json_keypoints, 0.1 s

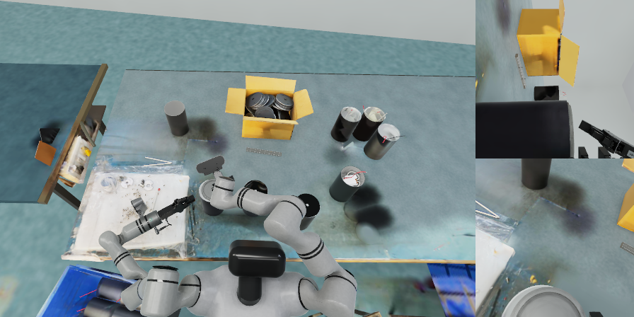R 418 96 204, 52 5 -85, 38 -91 19, 0. L 343 222 188, 55 -84 -2, -1 -3 100, 18. Camera -82 45 1189, 53 0 -85, 2 -100 2
{"right": {"points": [355.2, 90.4, 306.0, 414.0, 105.0, 202.0, 421.7, 86.9, 205.7]}, "left": {"points": [277.1, 322.9, 189.9, 342.6, 222.0, 207.0, 343.0, 223.0, 168.7]}}

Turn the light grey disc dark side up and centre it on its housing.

{"right": {"points": [356.6, 92.2, 300.1, 415.0, 106.5, 195.7, 422.8, 88.5, 199.6]}, "left": {"points": [281.5, 318.8, 182.1, 347.2, 218.1, 200.3, 347.5, 218.9, 161.3]}}
